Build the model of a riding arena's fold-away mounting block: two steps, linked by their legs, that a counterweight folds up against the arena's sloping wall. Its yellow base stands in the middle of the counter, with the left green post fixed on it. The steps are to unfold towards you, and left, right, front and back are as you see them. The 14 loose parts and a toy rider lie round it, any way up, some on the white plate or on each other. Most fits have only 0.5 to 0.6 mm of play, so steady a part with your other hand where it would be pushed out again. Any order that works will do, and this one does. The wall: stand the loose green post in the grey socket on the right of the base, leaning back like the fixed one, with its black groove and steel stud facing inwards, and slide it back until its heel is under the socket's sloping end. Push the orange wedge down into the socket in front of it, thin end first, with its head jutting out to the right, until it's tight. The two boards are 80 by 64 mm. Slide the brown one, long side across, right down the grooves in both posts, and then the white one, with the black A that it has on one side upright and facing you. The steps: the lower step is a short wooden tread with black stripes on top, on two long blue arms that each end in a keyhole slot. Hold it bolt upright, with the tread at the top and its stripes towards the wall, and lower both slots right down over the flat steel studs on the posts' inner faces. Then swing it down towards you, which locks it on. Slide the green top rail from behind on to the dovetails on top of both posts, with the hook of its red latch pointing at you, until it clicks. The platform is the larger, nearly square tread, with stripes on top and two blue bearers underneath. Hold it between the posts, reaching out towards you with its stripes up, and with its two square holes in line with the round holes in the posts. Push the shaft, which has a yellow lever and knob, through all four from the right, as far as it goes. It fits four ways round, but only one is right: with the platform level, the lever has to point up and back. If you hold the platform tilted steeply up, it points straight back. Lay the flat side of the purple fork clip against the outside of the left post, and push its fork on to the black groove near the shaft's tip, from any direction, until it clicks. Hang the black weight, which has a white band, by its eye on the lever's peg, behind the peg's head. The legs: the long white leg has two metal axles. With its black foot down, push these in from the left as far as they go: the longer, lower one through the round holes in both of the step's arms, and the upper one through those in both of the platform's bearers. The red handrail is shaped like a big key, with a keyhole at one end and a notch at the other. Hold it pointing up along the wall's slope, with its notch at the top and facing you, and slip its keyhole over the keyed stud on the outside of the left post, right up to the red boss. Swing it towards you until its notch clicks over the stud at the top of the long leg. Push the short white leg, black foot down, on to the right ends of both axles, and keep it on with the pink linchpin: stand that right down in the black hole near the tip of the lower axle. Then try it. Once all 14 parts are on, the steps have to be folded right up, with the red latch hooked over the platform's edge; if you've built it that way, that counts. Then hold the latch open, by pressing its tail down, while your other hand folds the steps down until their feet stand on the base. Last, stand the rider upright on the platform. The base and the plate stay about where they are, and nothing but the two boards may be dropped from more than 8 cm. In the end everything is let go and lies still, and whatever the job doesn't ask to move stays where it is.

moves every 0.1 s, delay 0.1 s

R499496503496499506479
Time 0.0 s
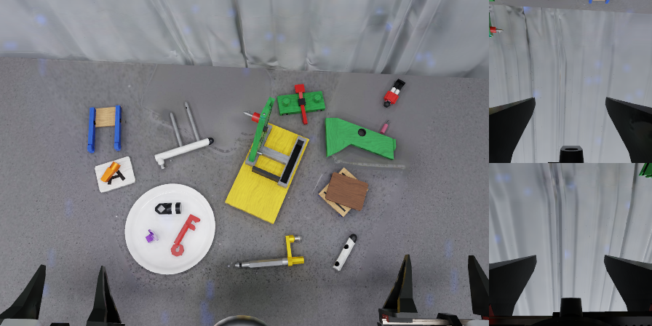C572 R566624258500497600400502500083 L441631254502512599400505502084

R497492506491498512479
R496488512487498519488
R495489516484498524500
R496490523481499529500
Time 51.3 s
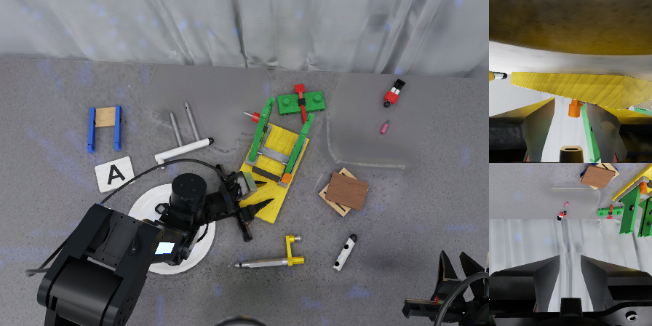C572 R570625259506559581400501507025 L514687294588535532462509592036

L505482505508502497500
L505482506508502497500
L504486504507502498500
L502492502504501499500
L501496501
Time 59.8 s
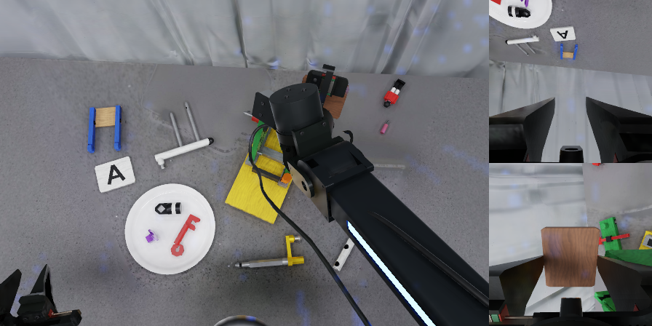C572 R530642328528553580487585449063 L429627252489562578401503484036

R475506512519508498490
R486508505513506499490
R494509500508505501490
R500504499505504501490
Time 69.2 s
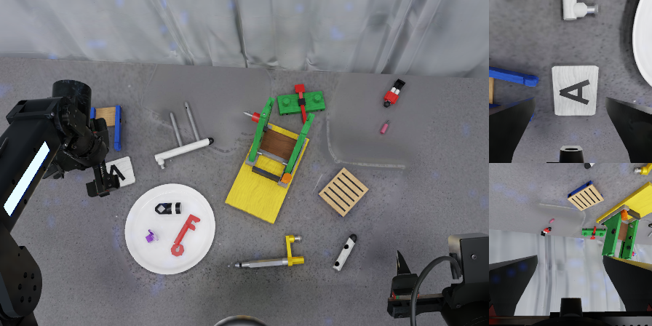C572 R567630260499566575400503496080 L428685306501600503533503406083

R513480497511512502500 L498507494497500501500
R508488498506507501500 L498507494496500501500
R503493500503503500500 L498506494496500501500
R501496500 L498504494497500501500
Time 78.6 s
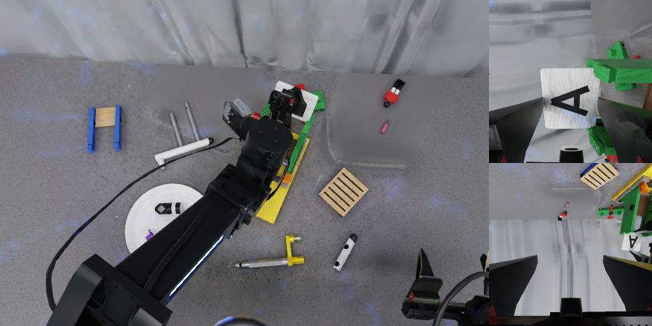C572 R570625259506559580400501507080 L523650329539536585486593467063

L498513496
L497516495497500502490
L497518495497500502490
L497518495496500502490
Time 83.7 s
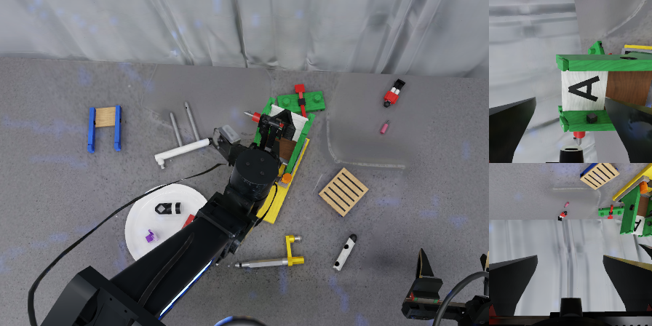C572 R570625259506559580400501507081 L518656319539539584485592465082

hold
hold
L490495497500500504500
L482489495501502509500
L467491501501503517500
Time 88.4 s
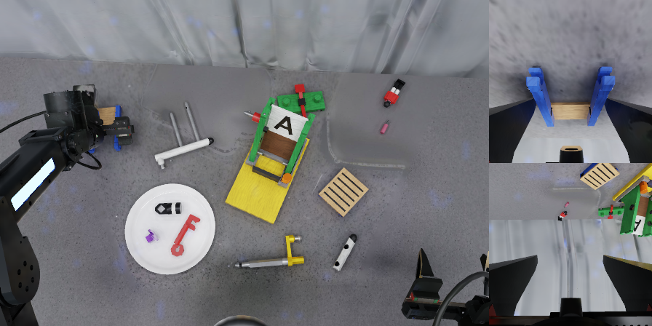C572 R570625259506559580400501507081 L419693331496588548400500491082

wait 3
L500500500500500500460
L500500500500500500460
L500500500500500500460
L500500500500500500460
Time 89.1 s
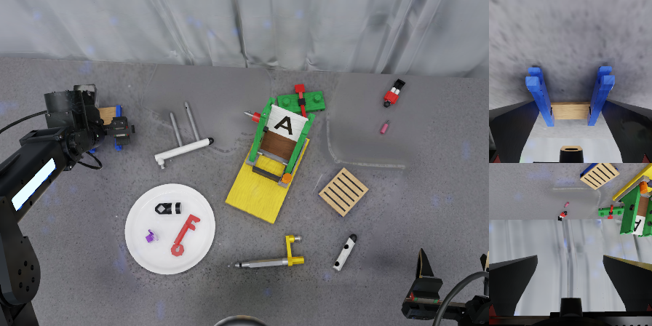C572 R570625259506559580400501507081 L419693331496588548400500491070

L500500500500500500460
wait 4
L500488499
L500475499
R495499504497501507500 L514469497499506499490
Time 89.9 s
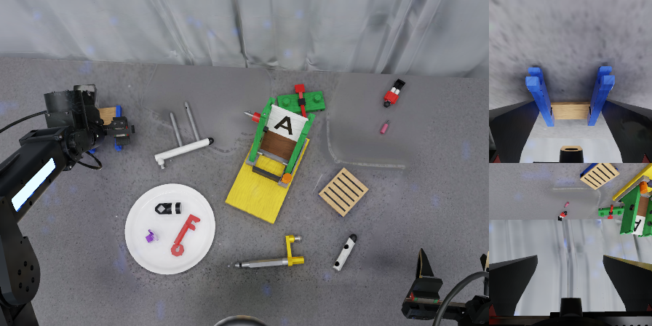C572 R570625259506559580400501507081 L419691331496588547400500491070

R490498507493503514500 L528468496499511497490
R484498511488506522500 L547476490497519495490
R481500513484508526500 L560480485497525494490
R477502515480511529500 L565482480497528493490
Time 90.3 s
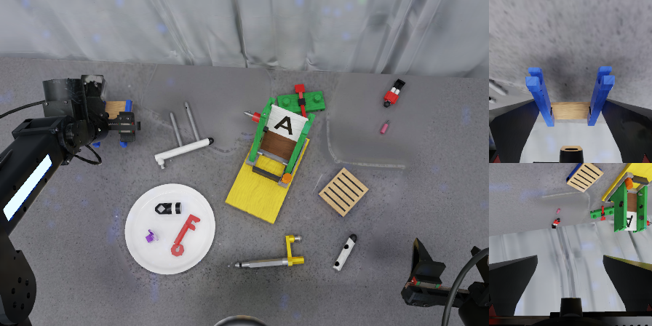C572 R566623263497569572403481514081 L433682329509589545401505510070

R475503516477514531500 L564481479498528492490
R474506517475517530500 L563480477498528492490
R474507516473518529500 L562480474499527492490
R475509516471520527500 L561480471500528491490
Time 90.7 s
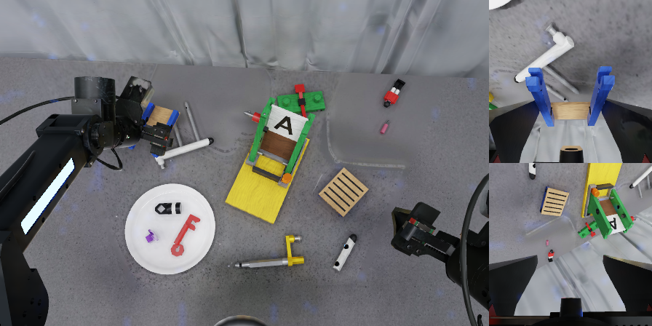C572 R557624271480584551419456540081 L457675322532588536411515542070

R475510515470521525500 L561480470500528490490
R475513514469522523500 L560479468501528489490
R475514514468523521500 L559479466501528489490
R475516513467524518500 L558478464502528488490
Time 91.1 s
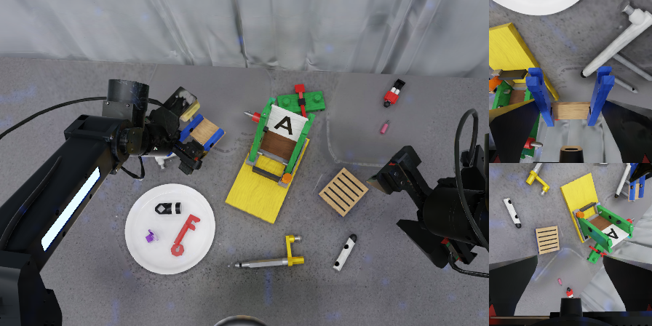C572 R548627279465590525447458574081 L481669312552582522432524570070

R475518512466524516500 L557478462502528487490
R476519510465524514500 L555477461503528486490
R476520509464524512500 L553477460503528485490
R478520506465522509500 L547479462503525485490
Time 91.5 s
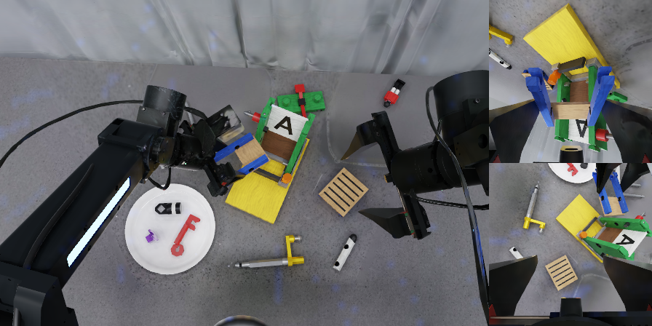C572 R539634286453588501477486596081 L502663299569572504464530588070

R480520504467520507500 L542480464503523485490
R483518500472517505500 L535481469503520487490
R485517498476514504500 L529483472503517488490
R486517495483509502500 L522487478502513490490
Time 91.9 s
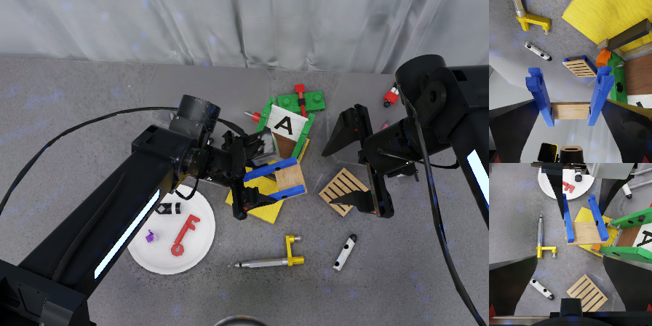C572 R532641289445582485497517599081 L516657288578562489491529595070

R487518492489504500500 L518489482501511491490
R491512493494502500500 L510492488500507494490
R496507495496501500500 L504495493499504496490
R500504496496501500500 L500496496
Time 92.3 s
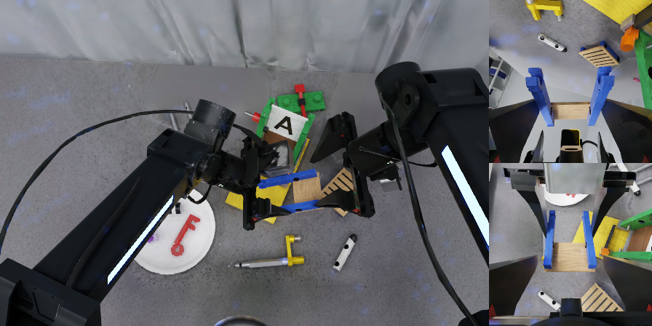C572 R529645288444581482500522597081 L521655284580557483502527596070

R500503495496501499500 L500496497
R500503495496501499500 L500496497
R501503495496501499500 L500496497
R500502495496500500500 L500497498
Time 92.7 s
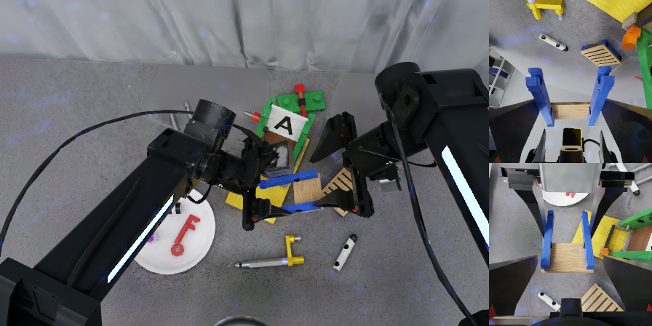C572 R529645288444581481501523597081 L521655284581556482503527596070

R500502496497500500500 L500498499
R500501498
hold
hold
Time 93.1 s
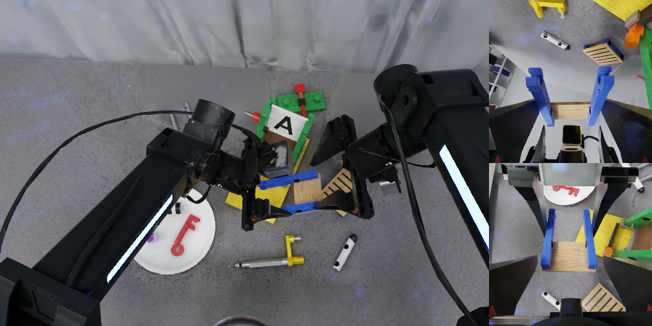C572 R529645287444580479501526597081 L521654284581555481503528596070

hold
R497505498
R494509496499501500500
R492510498
R493507500500501501500
R495505500
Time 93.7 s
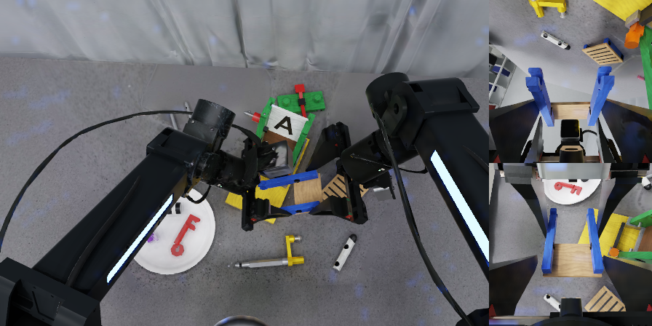C572 R527649285444580478502528596081 L521654284581555481503528596070

R496505500
R495505500
R494505501
R495504501
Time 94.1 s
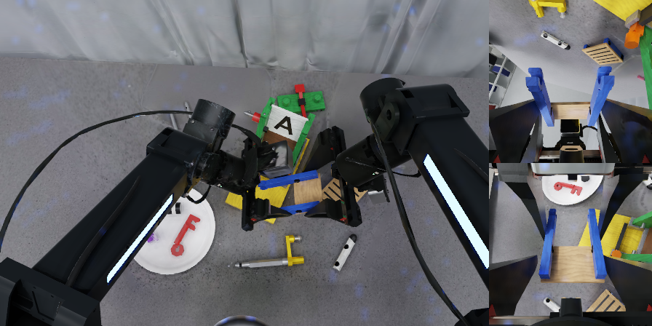C572 R525651284444580478502528596081 L521654284581555481503528596070

R497502501
hold
R499499502
R499499502
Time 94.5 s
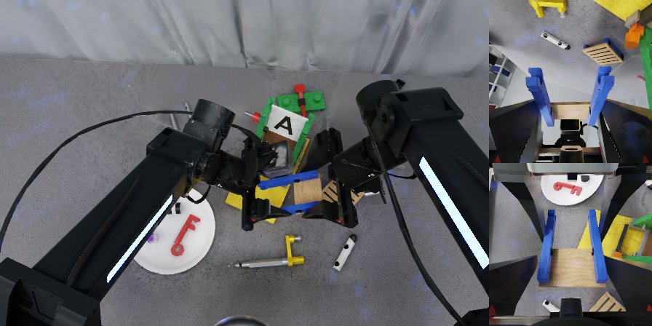C572 R525652284444580478502528596081 L521654284581555481503528596070

R499499501
hold
hold
R500500500499500500460
R500500500499500500460
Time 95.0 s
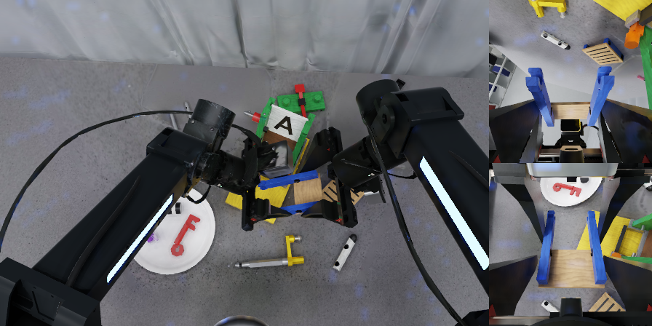C572 R525652285444580479502527596070 L521654284581555481503528596070

R500500499499500500460
R500500499499500500460
R500500499499500500460
hold
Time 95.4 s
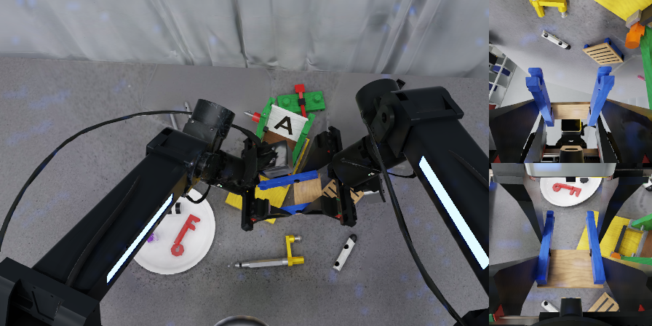C572 R525652285444580478502528596070 L521654283581555481503528596070

hold
hold
hold
L500501500501500501514
L500501500501500501514
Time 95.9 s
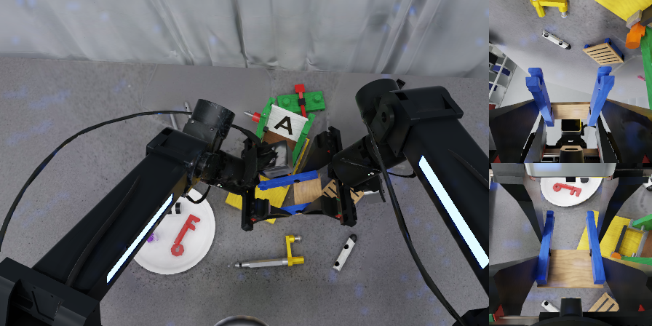C572 R525652285444580478502528596070 L521654283581555481503528596070

L500501501501499500512
hold
R500500502
R500500502
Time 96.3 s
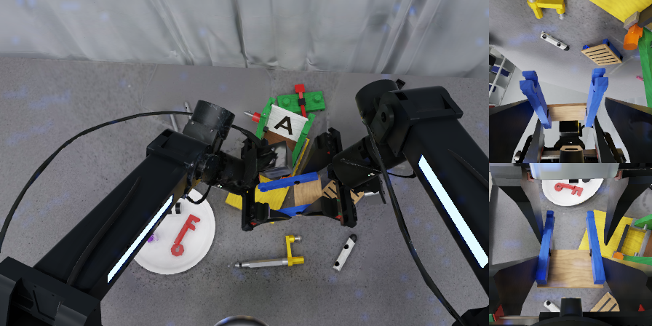C572 R525652284444579477502529596070 L521655284581555482503527596082

hold
hold
hold
L489493502
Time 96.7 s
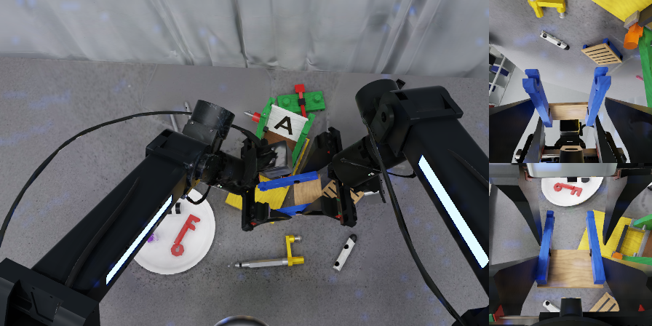C572 R525652284444580478502528596070 L521655284582555482502528596082

L478486504
L474483505
L477483505
L488490500
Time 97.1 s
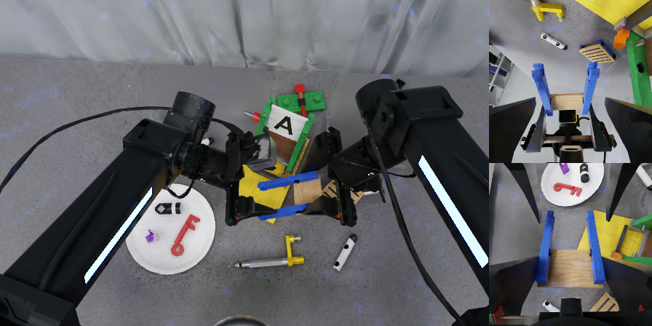C572 R525652284444580478502528596070 L512650286581556484501527596082

L496495498
L501497498
L501497498
L501498498
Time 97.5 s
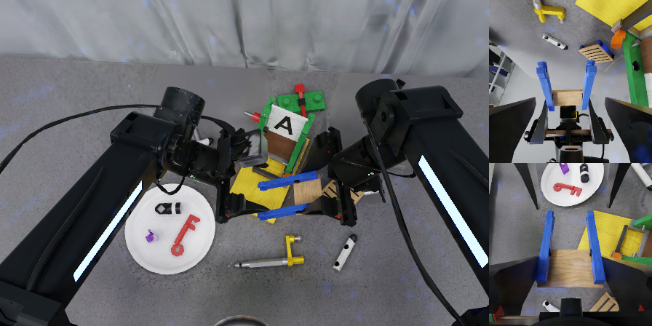C572 R525652284444580478502528596070 L511649286581556483501527596082

L501498499
L501499499
hold
hold
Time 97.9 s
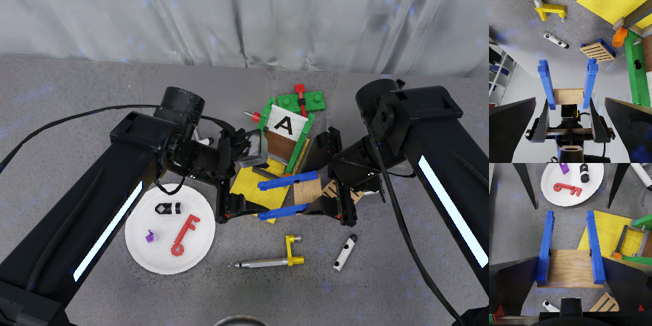C572 R525652284444580478502528596070 L511648286582555482502527596082

hold
R499505501504495496490 L490493500500496504500
R498509502507490491490 L480485501501491507500
R498514504511483486490 L466478501502485510500
R499516506513480484490 L458477502502481512500
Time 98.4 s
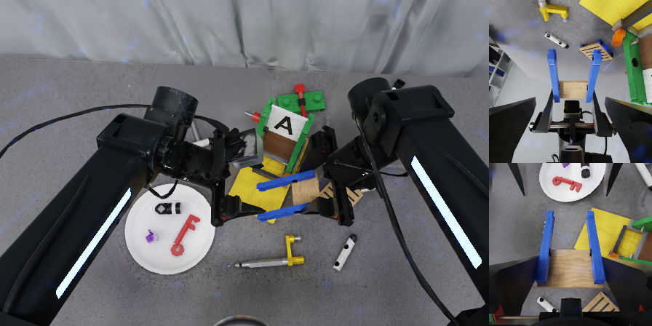C572 R523654285453585478494521598070 L505643285580560489493526596082

R499516510516476481490 L450477499502475514500
R499515513518474478490 L445476496503471514500
R498511516519473477490 L441476493504468513500
R498509518519473476490 L439478491504466512500
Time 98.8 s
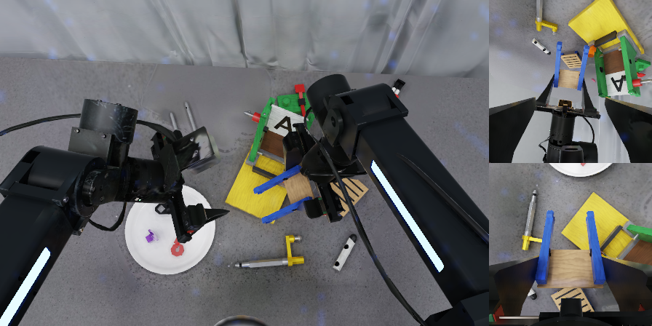C572 R521659289480597487466505594070 L486632281568571516459519589082

R497504521519473476490 L438482486504464510500
R495500523519473475490 L437484483505462509500
R493495524519473475490 L438488480506461507500
R491491524519474474490 L439490478508460506500
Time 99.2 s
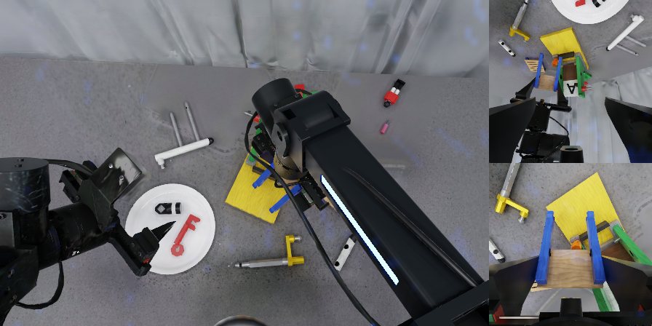C572 R517659296508599509437498578070 L464626273545576546423508563082

R490487522518477476490 L442494477509460504500
R490485521517480478490 L443495477510461502500
R493488520514485482490 L449497479511464501500
R495492519512488485490 L454498480511467500500
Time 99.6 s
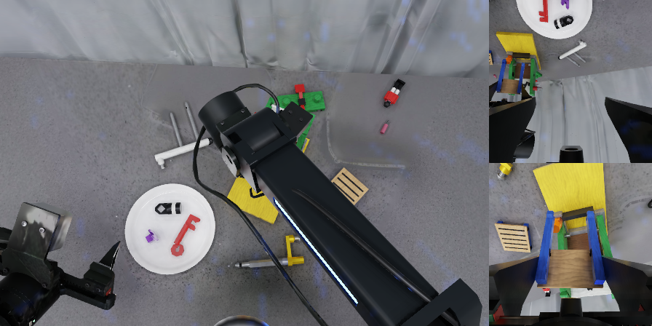C572 R512655302526591532419502558070 L444625262515571568403499523082

R501501517507493490490 L462499483510472500500
R505508516504497494490 L467499485510475499500
R506507511503500497490 L474498489509480499500
R505501508503500498490 L478498492508483500500
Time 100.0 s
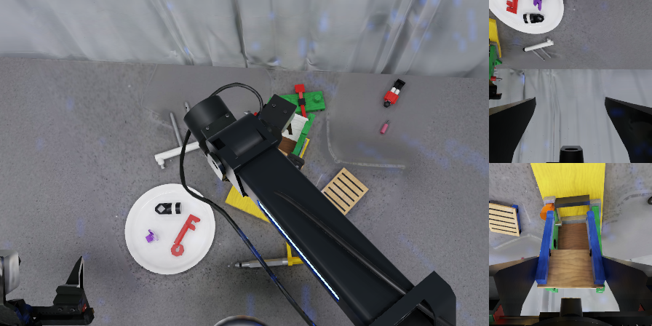C572 R512658306530588538416506554070 L433626254494563577400500492082

R502497505503500498490 L485497497506490501500
R502497504503500498490 L490496500504494501500
R502497504503500498490 L494495502503496501500
R502497504502500498490 L495495502502497501500
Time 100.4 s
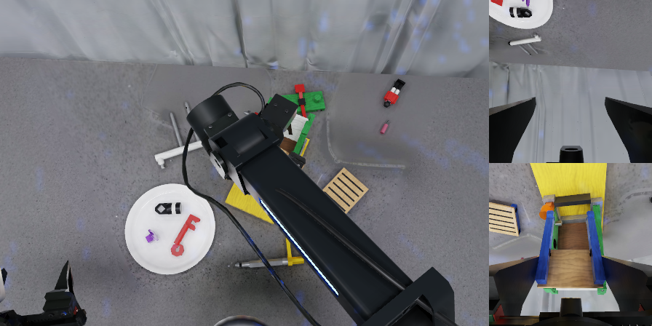C572 R512658307530587538416506554070 L431626253490562578401500487082

R501497502 L495495502502497501500
R501498501 L496495502503498501500
L496495502503498501500
L497497501
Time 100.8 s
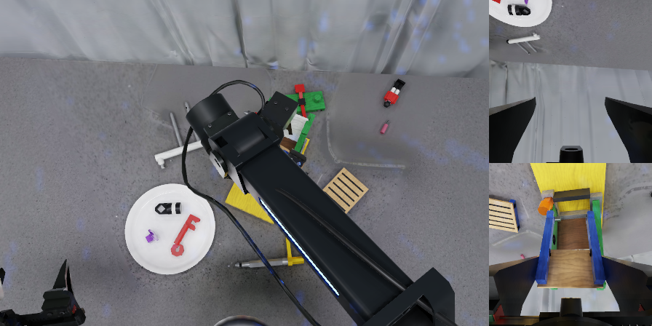C572 R512657308531586540416505554070 L430625254489560579401500486082

hold
hold
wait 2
R501501503
R502502505
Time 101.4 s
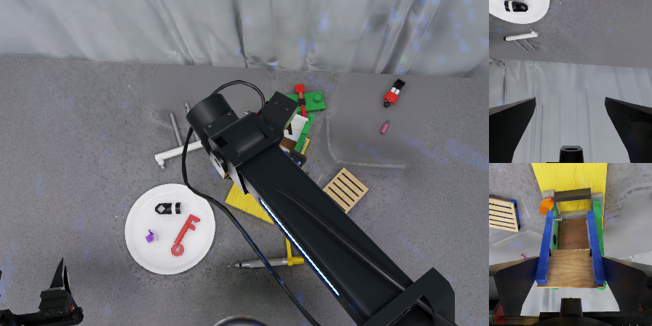C572 R512657308531586540416506553070 L430625254488560579401499485082

R503502504
R504502505
R503502507
R502502506
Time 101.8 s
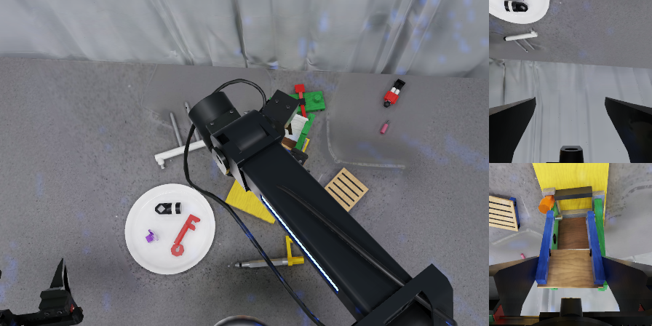C572 R513658309532586539416507553070 L430625254488560579401499485082

R501501504
hold
R498500502
R496500503
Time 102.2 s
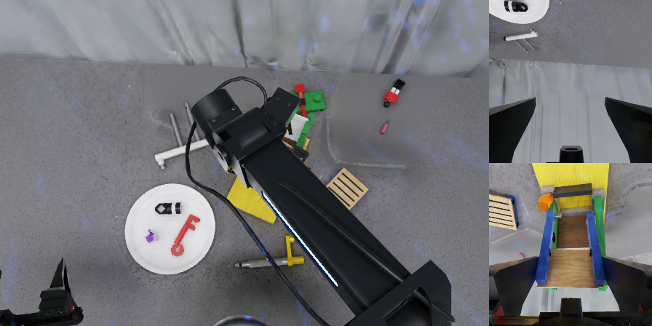C572 R513658310532586540416506553070 L430625254488560579401499485082

R494500503
R494500503
R495501502
R496501501
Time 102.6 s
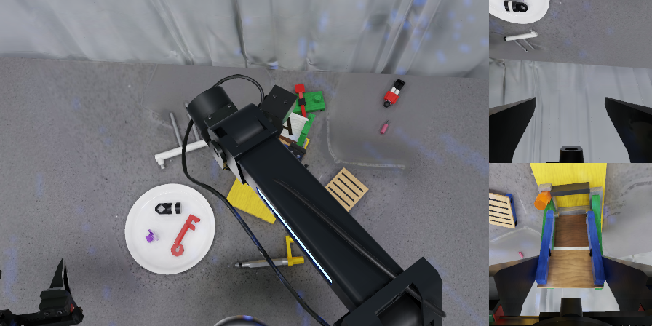C572 R513658311533586539416508553070 L430625254488560579401499485082

R497501501501498503490
R498501502502496504490
R499500503502494504490
R500499505502494504490
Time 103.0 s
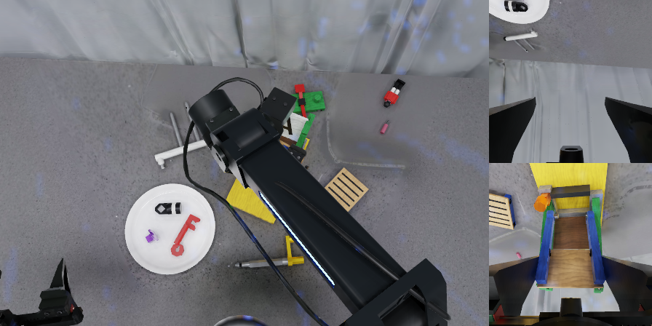C572 R513659310530586541413506550070 L430625254488560579401499485082

R500500505502494504490
R500500504501494504490
R500500504501494504490
R500500505501495504490
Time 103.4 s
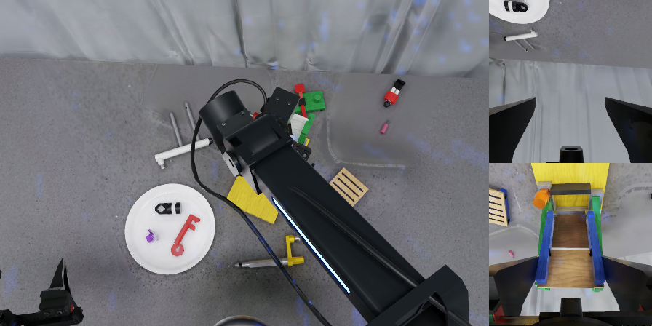C572 R514659311524586544410503544070 L430625254488560579401499485082

R502501505502496504490
R503501506502497503490
R503500505501498503490
R503499503
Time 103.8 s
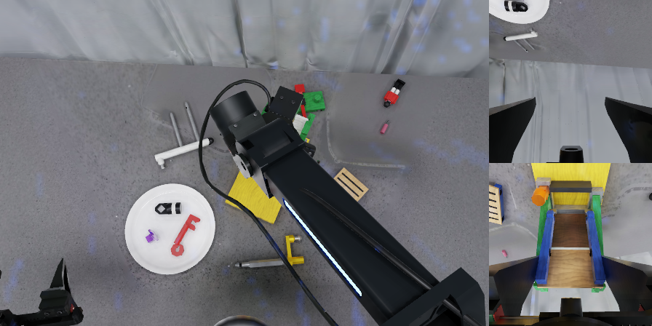C572 R515660312521587546408501540070 L430625254488560579401499485082

R501499501
hold
hold
hold
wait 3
